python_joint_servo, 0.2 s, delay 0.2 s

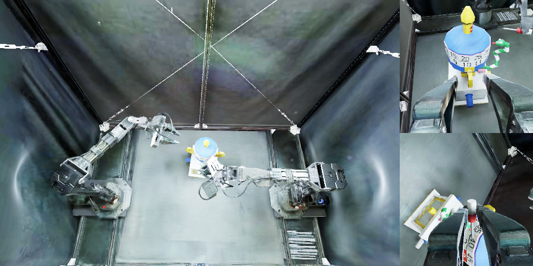R joints -3 -5 7 -17 45 -43, 66 10 290, 23 67 -70, 56 50 66, 10. L joints 59 -11 22 -70 65 91, 218 121 308, -16 -90 -39, -99 16 3, 33. Camera -230 48 1236, 46 -3 -89, 0 -100 3
right.servo_j([-0.048, -0.085, 0.119, -0.290, 0.778, -0.758])
right.gripper.move(0.010)
left.servo_j([1.025, -0.196, 0.391, -1.218, 1.130, 1.580])
left.gripper.move(0.033)

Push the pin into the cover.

right.servo_j([-0.133, -0.008, 0.011, -0.295, 0.796, -0.831])
right.gripper.move(0.000)
